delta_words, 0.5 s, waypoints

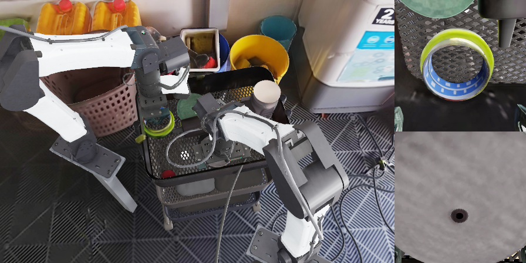R 62 866 323, -1 100 -3, 97 2 25, 97. L -122 779 450, -2 100 -2, 25 -2 -97, 92. Camera 885, 0 90 43, 100 0 0

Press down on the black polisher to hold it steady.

R right 2 near 1 tipaway 0 open 1 L left 1 up 22 tipaway 1 close 1
